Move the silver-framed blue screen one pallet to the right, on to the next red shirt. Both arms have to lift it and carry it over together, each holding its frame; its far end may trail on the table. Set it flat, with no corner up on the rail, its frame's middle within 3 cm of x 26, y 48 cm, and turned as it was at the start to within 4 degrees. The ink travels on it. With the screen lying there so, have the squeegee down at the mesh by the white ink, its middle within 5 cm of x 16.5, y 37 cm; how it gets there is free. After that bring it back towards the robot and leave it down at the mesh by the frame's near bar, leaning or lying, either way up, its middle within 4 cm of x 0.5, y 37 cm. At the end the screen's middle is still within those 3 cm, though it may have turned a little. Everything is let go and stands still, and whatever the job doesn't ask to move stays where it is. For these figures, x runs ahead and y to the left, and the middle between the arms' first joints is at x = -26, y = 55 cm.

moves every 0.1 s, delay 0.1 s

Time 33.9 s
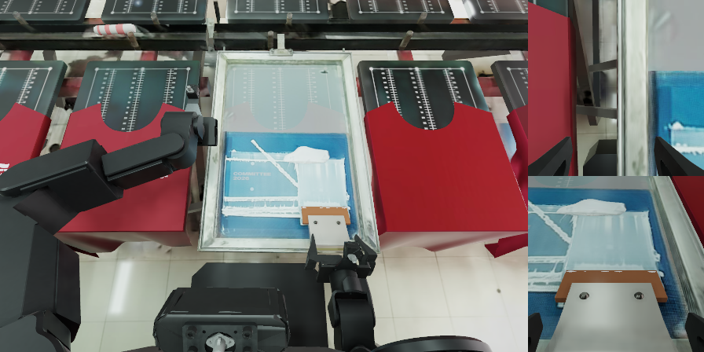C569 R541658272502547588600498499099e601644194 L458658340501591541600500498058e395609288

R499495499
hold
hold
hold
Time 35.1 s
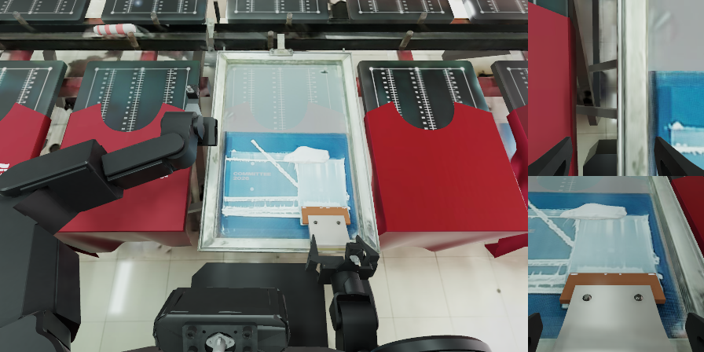C569 R541656271501547588600499499099e601644194 L458658340501591541600500498058e395609288

hold
hold
hold
hold
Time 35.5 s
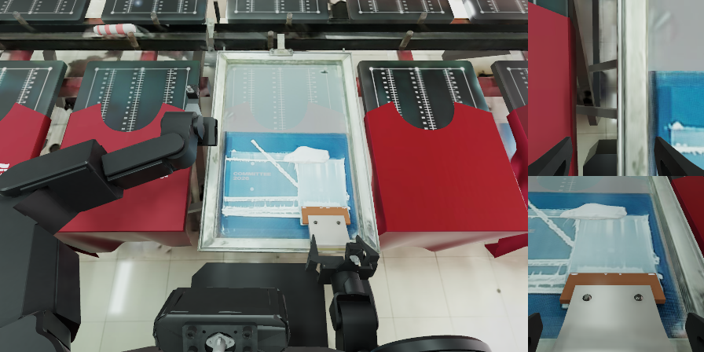C569 R541656271501547588600499499099e601644194 L458658340501591541600500498058e395609288

done
